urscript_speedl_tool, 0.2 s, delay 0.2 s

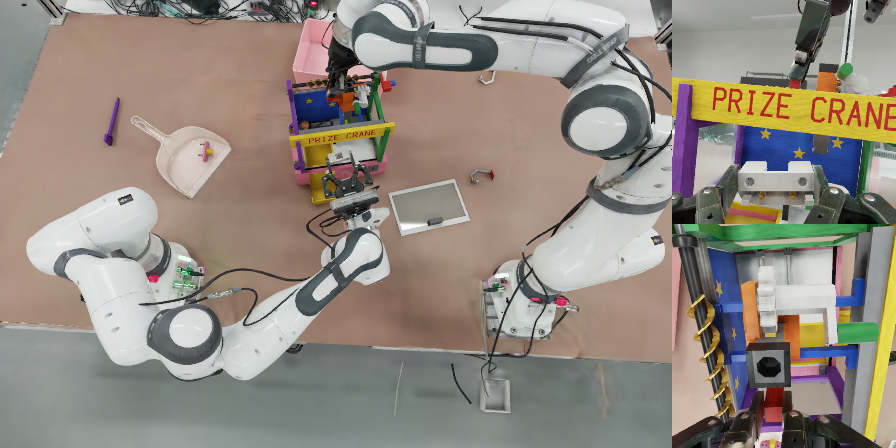R -10 786 642, -26 96 -5, 13 -2 -99, 16. L 17 902 499, -28 -11 95, 96 -12 27, 60. Camera 1090, 1 95 32, 100 -1 0

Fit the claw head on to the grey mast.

speedl(in_tool([0.000, 0.000, 0.000, 0.00, 0.00, 0.00]), a=5) # right
rq_move(255) # right
speedl(in_tool([0.000, 0.036, 0.013, -0.11, 0.06, 0.10]), a=5) # left
rq_move(192) # left
